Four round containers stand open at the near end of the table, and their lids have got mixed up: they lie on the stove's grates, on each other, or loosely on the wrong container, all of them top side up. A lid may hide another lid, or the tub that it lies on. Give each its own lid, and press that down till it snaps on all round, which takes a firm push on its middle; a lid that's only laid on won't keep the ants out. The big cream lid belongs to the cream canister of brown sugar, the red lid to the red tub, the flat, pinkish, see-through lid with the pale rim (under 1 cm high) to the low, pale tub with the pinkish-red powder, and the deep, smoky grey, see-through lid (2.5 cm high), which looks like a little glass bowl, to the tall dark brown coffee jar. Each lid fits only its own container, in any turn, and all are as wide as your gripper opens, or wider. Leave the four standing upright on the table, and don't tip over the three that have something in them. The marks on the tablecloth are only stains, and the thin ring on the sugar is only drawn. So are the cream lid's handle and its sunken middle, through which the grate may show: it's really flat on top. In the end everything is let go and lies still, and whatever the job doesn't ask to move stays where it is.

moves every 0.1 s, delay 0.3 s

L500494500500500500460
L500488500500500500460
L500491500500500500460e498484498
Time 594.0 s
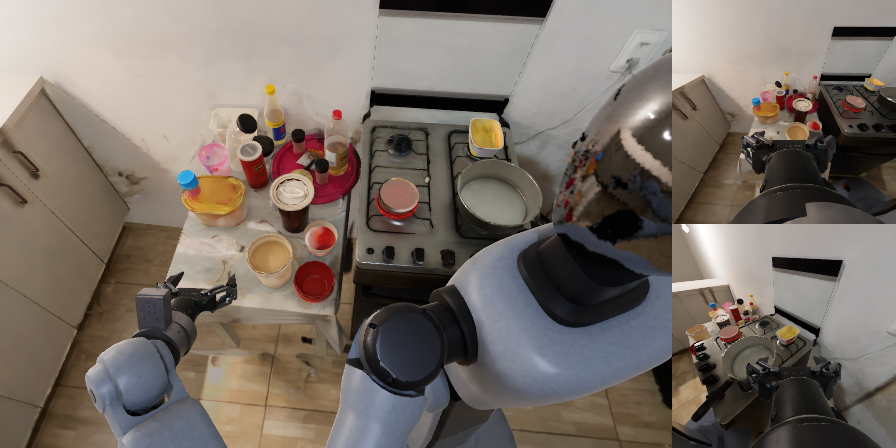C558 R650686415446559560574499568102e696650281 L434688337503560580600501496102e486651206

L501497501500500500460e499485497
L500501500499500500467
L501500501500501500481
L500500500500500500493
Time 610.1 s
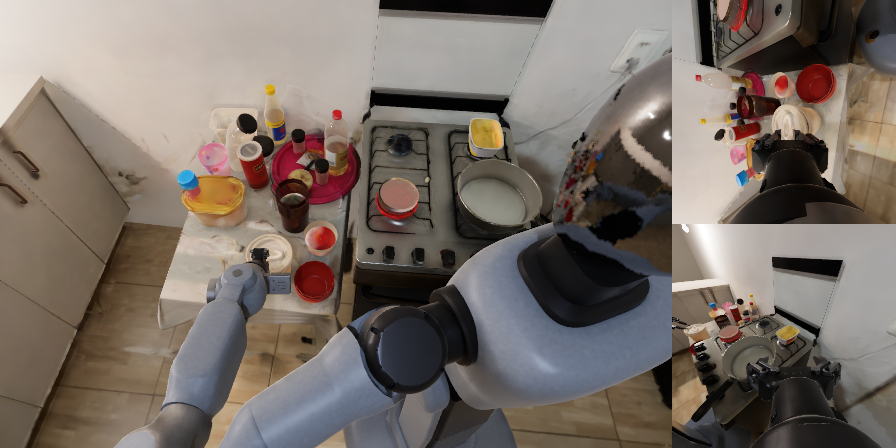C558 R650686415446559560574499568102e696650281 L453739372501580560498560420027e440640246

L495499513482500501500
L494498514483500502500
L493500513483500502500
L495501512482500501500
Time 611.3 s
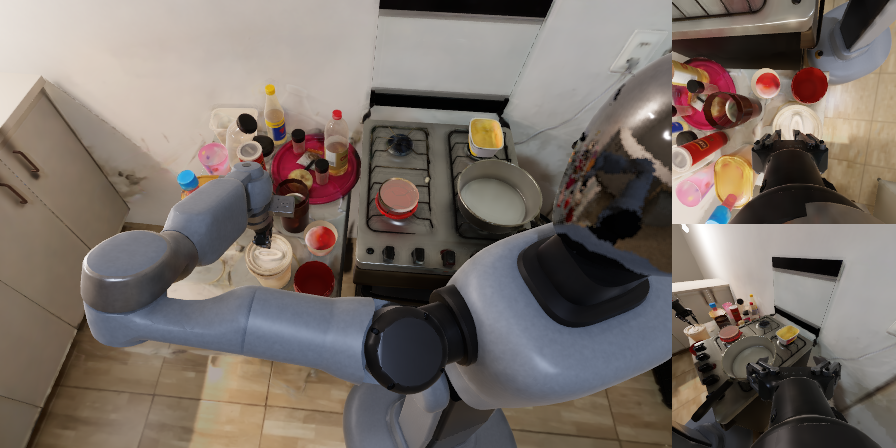C558 R650686415446559560574499568102e696650281 L452741382500599515497515401027e431620296

L500503500
L499503500
L499503500
L499503500
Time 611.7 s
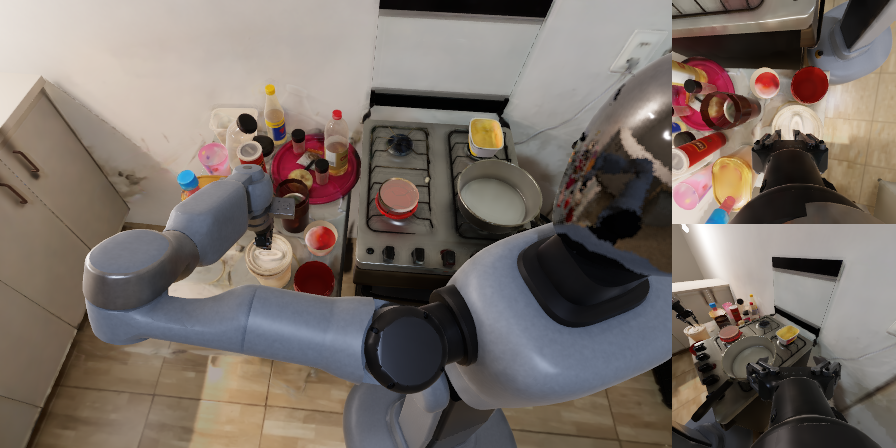C558 R650686415446559560574499568102e696650281 L452743382500599515497515401027e431621297

L500502500
L500502499
L500502499
L500502499
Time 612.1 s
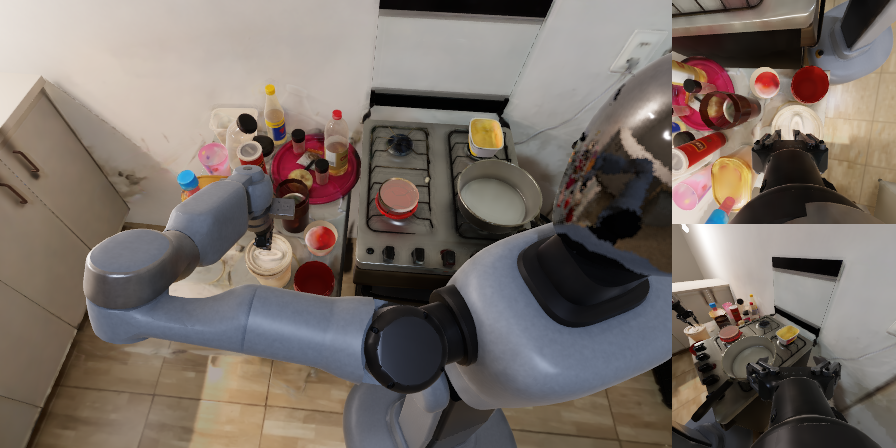C558 R650686415446559560574499568102e696650281 L452743382500599515497515401027e431621297

L500502499
L500502499
L500502499
L500502498
L500502498
L500501499
L500501499
L500502498
L500502498
L500501498
L500501497
L500501496
L500502496
L500502495
L499502494
L500502494
L500502494
L500503493
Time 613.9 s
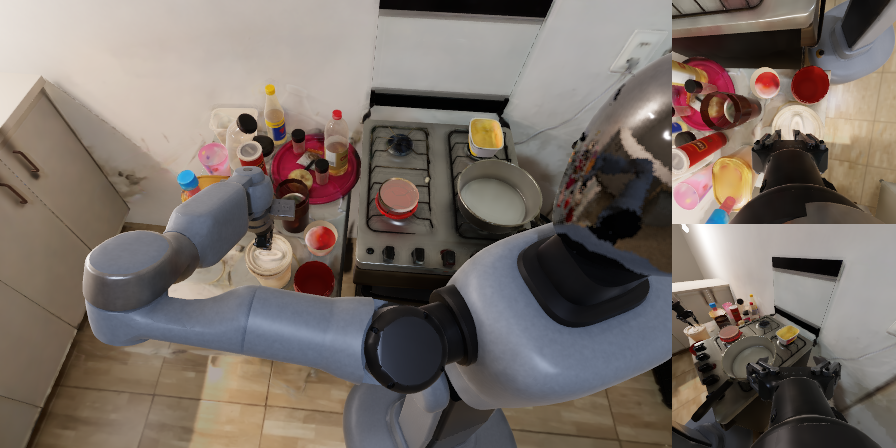C558 R650686415446559560574499568102e696650281 L452743381500599516497516401027e431621297

L500505492
L500505492
L500506491
L500507489
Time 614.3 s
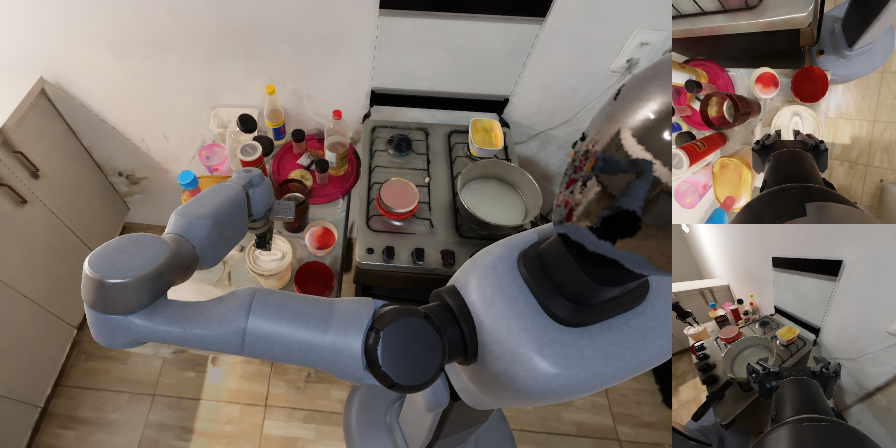C558 R650686415446559560574499568102e696650281 L452743381500599516497516401027e431621296

L501507489
L501507489
L500507489
L500507489
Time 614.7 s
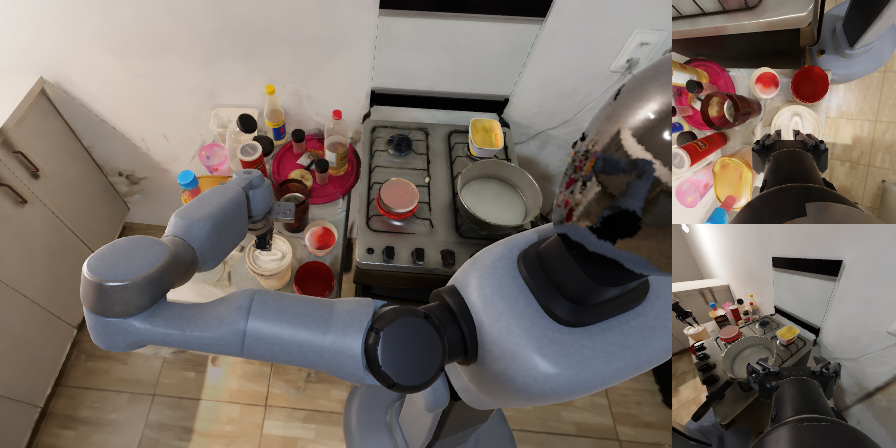C558 R650686415446559560574499568102e696650281 L452743381500599517497517402026e431621295

L500507489497500500500
L500507489497500500500
L501507489497500500500
L501507489
L500507489
L500507489
L500507489
L501507489
L500507489
L500507489
L500506492
L500504494
L500503496
L500501498
L500502496
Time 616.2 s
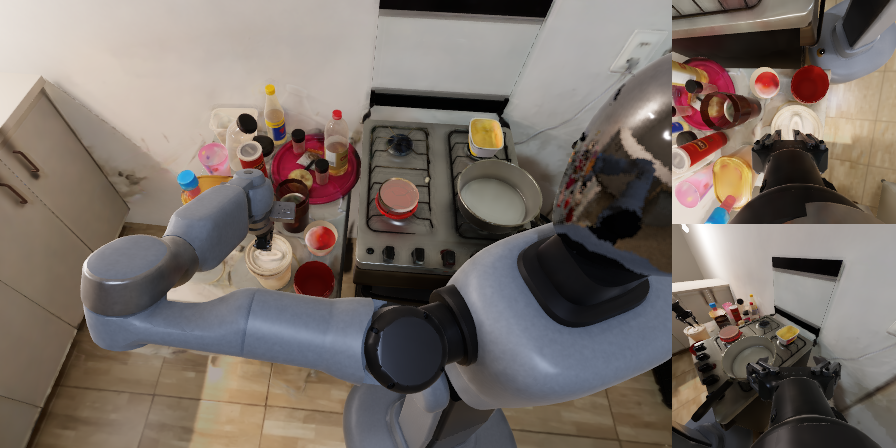C558 R650686415446559560574499568102e696650281 L452743381499599516496516401026e431621296

L500502493
L501502494
L503502496
L503502498
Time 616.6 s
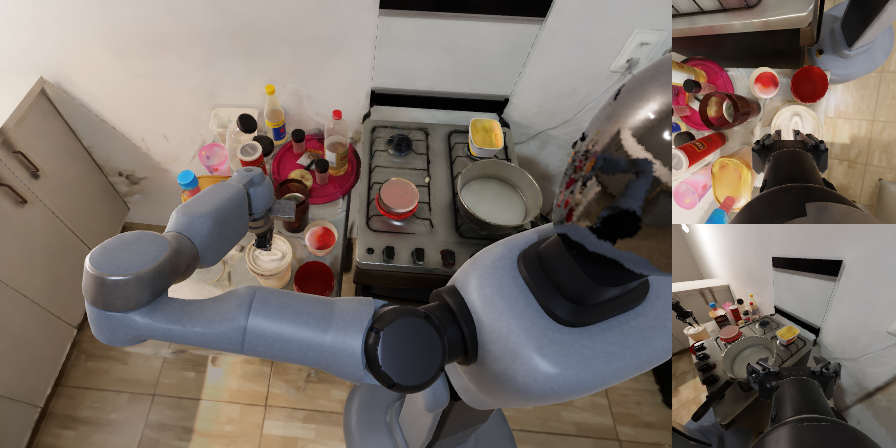C558 R650686415446559560574499568102e696650281 L452743381500599515496515401026e431621297

L504502499
L502502500
L501502501
L499502501
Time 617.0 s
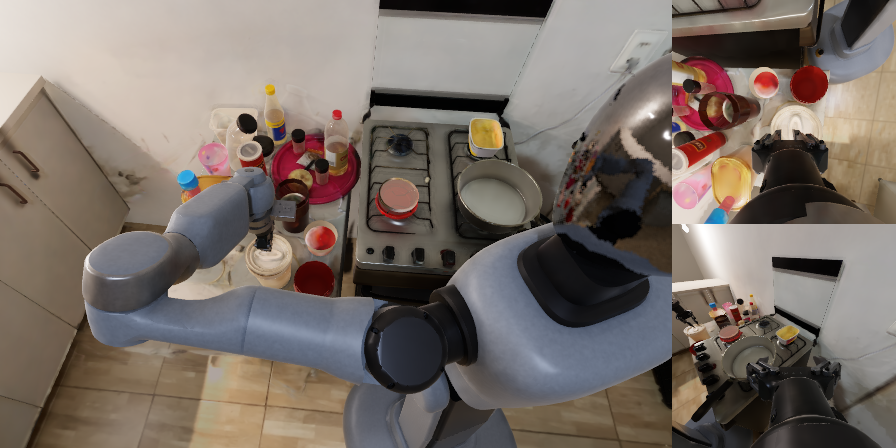C558 R650686415446559560574499568102e696650281 L452743381499599515497515401026e431621297

L498502501
L498502499
L497502498
L497502496
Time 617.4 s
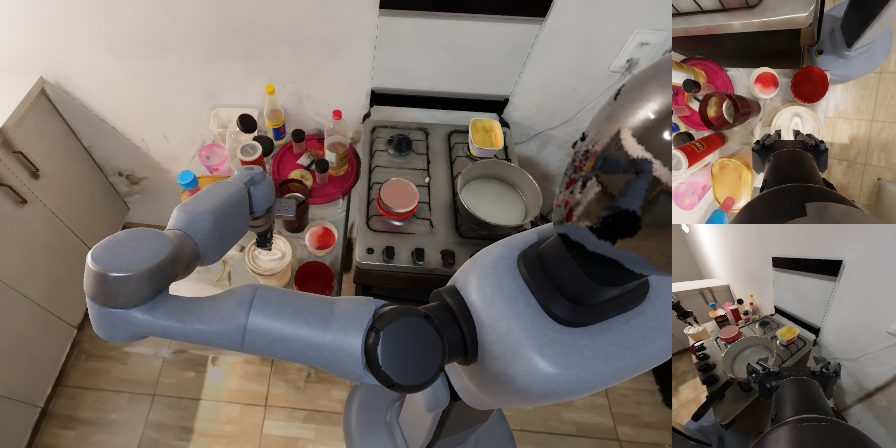C558 R650686415446559560574499568102e696650281 L452743382499599515497515401027e431621298

L497502495
L497502494
L498502493
L500502493
